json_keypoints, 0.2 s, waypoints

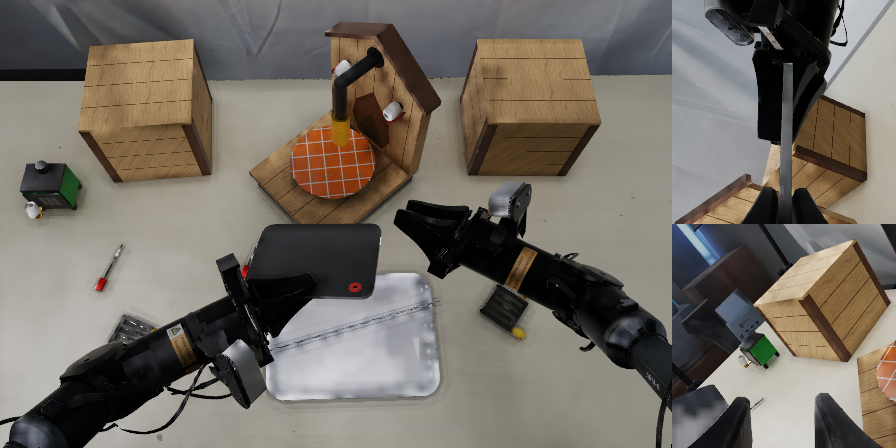R 319 -83 244, 54 84 -11, 67 -50 -55, 25. L 220 46 258, 48 -87 -7, -38 -13 -92, 4. Camera 4 6 852, 45 0 -89, 0 -100 -1
{"right": {"points": [254.6, -183.3, 256.8, 304.2, -71.7, 255.9, 334.4, -94.4, 231.3]}, "left": {"points": [161.5, 150.6, 266.8, 215.0, 44.4, 246.8, 224.1, 47.6, 269.2]}}

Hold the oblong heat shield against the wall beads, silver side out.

{"right": {"points": [232.9, -191.4, 263.4, 278.1, -77.5, 257.9, 316.6, -105.0, 239.5]}, "left": {"points": [130.4, 142.5, 279.5, 167.8, 31.7, 250.7, 176.4, 31.8, 268.8]}}
